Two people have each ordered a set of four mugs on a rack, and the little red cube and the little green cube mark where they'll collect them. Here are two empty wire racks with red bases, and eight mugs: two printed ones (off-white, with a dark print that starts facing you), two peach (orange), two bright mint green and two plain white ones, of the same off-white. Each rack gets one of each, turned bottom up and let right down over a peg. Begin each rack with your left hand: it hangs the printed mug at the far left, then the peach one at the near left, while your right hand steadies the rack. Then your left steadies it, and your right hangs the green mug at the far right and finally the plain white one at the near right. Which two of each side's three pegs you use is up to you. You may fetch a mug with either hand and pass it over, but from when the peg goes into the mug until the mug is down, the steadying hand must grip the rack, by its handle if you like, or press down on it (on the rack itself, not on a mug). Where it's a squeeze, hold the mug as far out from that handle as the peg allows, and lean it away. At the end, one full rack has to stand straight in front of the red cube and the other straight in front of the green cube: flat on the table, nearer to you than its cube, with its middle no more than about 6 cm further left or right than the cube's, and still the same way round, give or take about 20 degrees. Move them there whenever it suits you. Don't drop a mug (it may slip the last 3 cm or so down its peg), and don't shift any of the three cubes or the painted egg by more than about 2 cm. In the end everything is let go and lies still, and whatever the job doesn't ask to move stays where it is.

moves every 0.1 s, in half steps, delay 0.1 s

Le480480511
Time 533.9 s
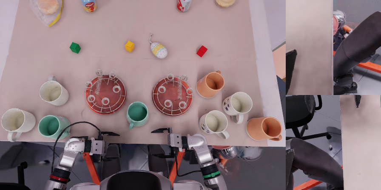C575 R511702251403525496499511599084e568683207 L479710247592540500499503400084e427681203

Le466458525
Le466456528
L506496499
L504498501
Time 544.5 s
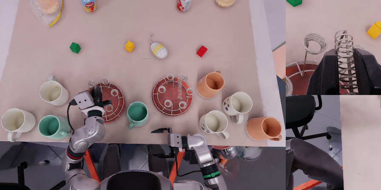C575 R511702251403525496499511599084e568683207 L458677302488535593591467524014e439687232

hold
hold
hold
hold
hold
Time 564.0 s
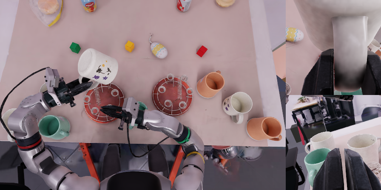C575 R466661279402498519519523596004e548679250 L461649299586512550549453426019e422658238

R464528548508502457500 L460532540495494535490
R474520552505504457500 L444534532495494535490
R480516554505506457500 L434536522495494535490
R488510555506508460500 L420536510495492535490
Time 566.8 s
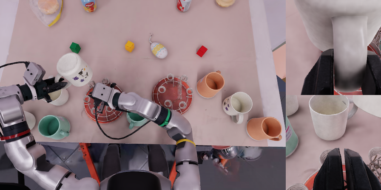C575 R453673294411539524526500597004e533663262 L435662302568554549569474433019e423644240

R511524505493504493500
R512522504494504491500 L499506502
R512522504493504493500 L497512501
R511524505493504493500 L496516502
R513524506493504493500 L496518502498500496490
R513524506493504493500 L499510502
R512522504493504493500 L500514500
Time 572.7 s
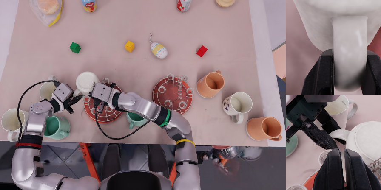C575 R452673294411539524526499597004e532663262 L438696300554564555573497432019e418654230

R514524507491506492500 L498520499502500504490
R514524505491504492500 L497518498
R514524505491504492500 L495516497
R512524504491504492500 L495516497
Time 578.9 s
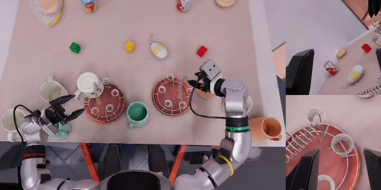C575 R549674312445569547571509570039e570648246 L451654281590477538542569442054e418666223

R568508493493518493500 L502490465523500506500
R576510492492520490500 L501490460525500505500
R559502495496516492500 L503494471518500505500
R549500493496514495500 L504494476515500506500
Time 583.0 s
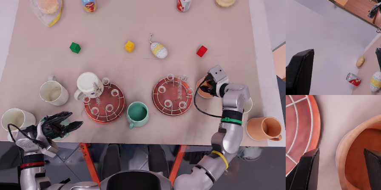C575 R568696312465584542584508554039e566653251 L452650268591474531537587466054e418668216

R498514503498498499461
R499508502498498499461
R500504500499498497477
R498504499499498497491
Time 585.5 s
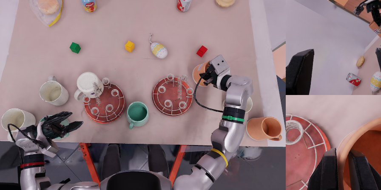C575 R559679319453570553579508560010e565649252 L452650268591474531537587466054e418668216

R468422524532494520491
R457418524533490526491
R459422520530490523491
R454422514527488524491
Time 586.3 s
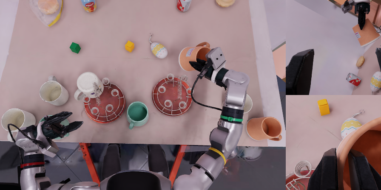C575 R545663325434544561571510570010e564650253 L452650268591474531537587466054e418668216

R431432491518478527491
R428434484515476525491
R427434479512474525491 L498498499499502502500
R429438475512474525491 L499500497
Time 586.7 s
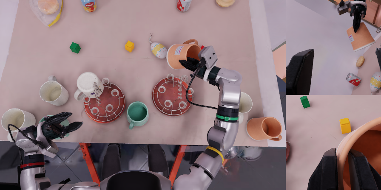C575 R533659323422533554561516578010e562652254 L452650268591474531537587466054e418668216

R428442470510472524491 Le504508498
R427440464510472524491 Le504510498
R433446463507472522491 L501504498
R434450459503472524491 L499504497
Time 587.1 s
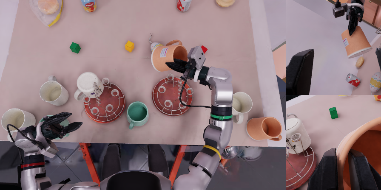C575 R521655319412524541546522586010e560653256 L452650268591474531536587466054e418669216

R434452454500470524491 L499504497501500503500
R442450457501474523491
R443452456498474523491 L498500496
R439454451495470525491 L498502496
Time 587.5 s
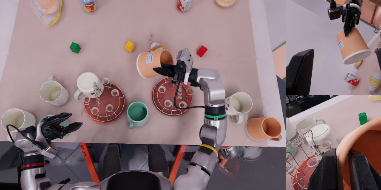C575 R510653312405518527531531590010e558655257 L452651268592475531535587466054e418669215

R454456458497476522491
R458456456494476523491
R454454451489472526491 L497500498
R443456441482466529491 L498502496
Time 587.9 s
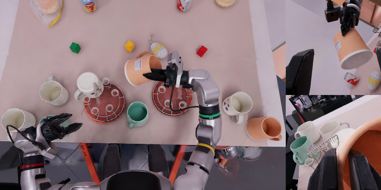C575 R502652307402512515518539590010e555657258 L452651267592476531535587466054e418669215

R448456442481468528491 L498502496500498500500
R455452442481468528491 L498504496
R458452444478468528491 L498502496
R464454446476468527491 L499502497
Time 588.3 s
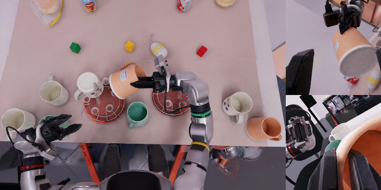C575 R491650298400501496497554584010e551659260 L451651267592475532535587466054e418669214

R469452447476470527491e483498507 L501504496502500501500
R473450447476470525491 L501504496
R472452446475468526491 L501504496
R476454447473468525491 L501504496502500501500
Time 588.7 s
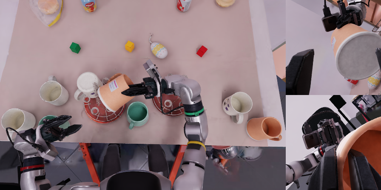C575 R484648289403488481478567571010e547661261 L451652266592476531535588466054e418669214

R481454450473468525491 L501504496
R489454453471468524491 L502504494
R492452455471468524491 L502504494
R498454467484478520491 L502502497
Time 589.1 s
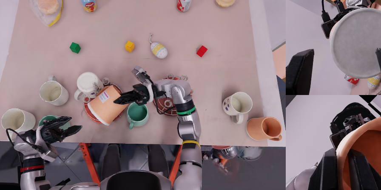C575 R478646280409474466460577549010e541662262 L451652265592476531534588467054e418669213

R502454472486480520491 L501500498502500501500
R503456475486480520491 L502502497
R503456471484478520491 L502502497
R506460477490484518491
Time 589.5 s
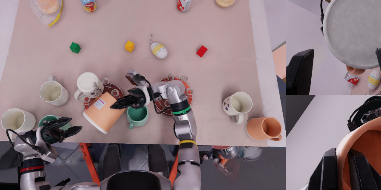C575 R476643276415466460452580535010e539663262 L451652264592476531534588468054e418669213

R508464481491486516491e502490504
R507464486491488516491e502488504 L501502498
R507464483489486516491
R506460480487484518491 L501502498502500501500
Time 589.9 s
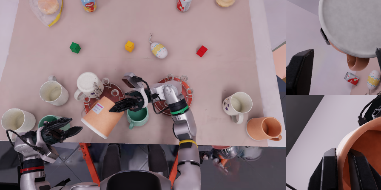C575 R476642273418462457448581527010e538663262 L452652264592476531534588468054e418669213

R506462480487484518491 L501500498
R508466488493488514491
R511468495497494515491
R511470498498496513491
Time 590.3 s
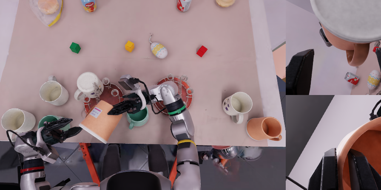C575 R475641270423457454444581518010e536663262 L452652264592476531533589468054e418669212

R509474497499498512491
R509474497499498512491
R509472497499498512491
R509474497499498512491
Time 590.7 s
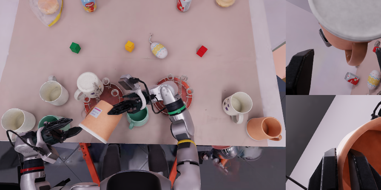C575 R476640270423455454443580518010e536663262 L452652264592476531533589468054e418669212

R507484497502498508491
R504490498
R500496500
R497504501
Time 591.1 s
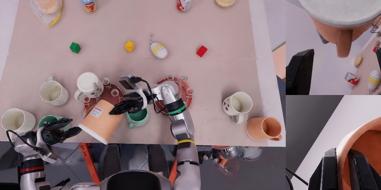C575 R477637270426451453438577517010e536663262 L452652264592476531533589468054e418669212

R499504502
hold
hold
hold
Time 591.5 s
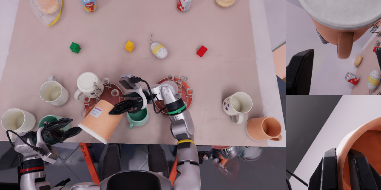C575 R477637270426452453439577518010e536662262 L452652264592476531533589468054e418669212

hold
L510502510
L521504522501502498500
L535508534501504498500
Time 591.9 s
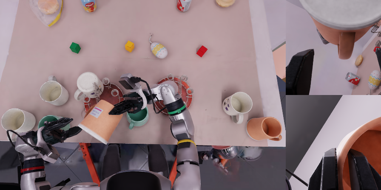C575 R477637270426452453439577517010e536662262 L453652265592476530534589469054e419670213

L537514538500504500500
L534516536
L529510528
L525504520
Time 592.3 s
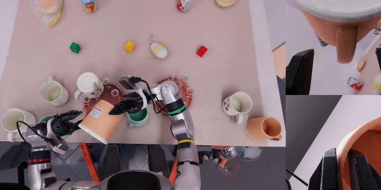C575 R477637270426452453439577517010e536662262 L459653271593475528534589470054e421673219

L524500514
L521498512e511512512
L518498510
L516496509
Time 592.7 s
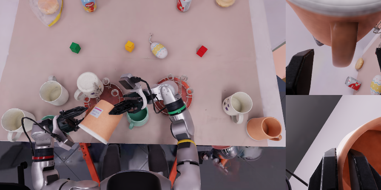C575 R477637270426452453439577517010e536662262 L462654273593475529533589469054e422675221

L516496509
L516494509
L511494505
L508496503501502498460
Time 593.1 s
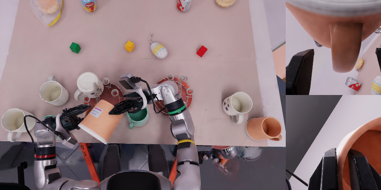C575 R477637270426452453439577517010e536662262 L464653275593476529533589469054e423676222

L504496501501502498460
L503498499501502498461
L503498499501502498480
L503500499502502501484
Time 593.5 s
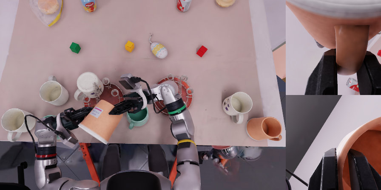C575 R477637270426452453439577517010e536662262 L465653275592475529534589469016e423676223

L503500499502502501484
L503500499500502500484
hold
hold
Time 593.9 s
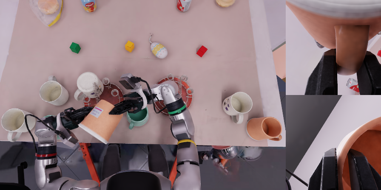C575 R477637270426452453439577517010e536662262 L465653275592475529534589469016e423676223

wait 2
R498498499500500500531
R498498499500500500531
R498502499499500497522
R498508499 L496490502
R498508499 L496490502
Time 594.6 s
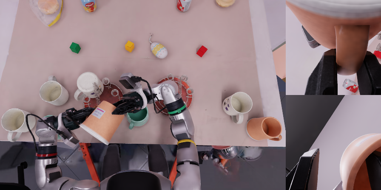C575 R477636270427451453438576518039e536662262 L466654275593477527531590468016e423676223

R500506500 L496492502
R500504500 L497494501
R502504501 L496496499
R502504501 L497496498
